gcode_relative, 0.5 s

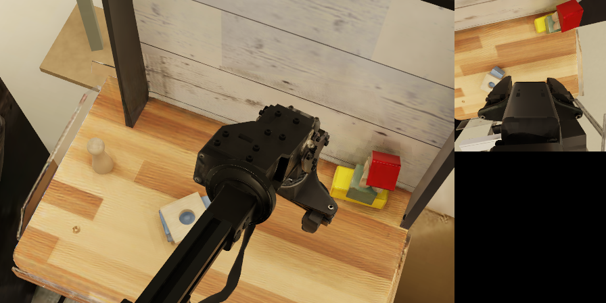R 298 -42 131, 6 -6 -100, -20 -98 4, 56. Camera 61 -79 771, 38 15 -91, 37 -93 0

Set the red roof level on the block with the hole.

G91 G1 X47.1 Y-36.8 Z20.2 A-3.1 B-7.4 C7.3 S56.0
